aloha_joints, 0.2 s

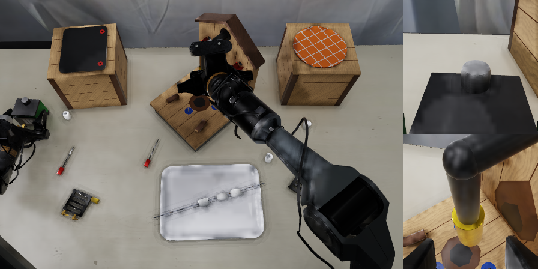R joints 37 117 -101 -25 38 40, 478 -7 209, 71 16 -69, 21 -98 -1, 47. L joints 39 131 -58 48 -58 -18, 468 492 53, 96 -4 -27, -4 -100 0, 85. Camera 4 6 852, 45 0 -89, 0 -100 -1
[0.673, 2.287, -1.010, 0.831, -1.019, -0.308, 0.87, 0.639, 2.049, -1.757, -0.428, 0.672, 0.692, 0.48]

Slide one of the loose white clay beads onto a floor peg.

[0.735, 2.231, -0.896, 0.873, -1.066, -0.269, 0.88, 0.594, 1.968, -1.567, -0.242, 0.553, 0.530, 0.49]
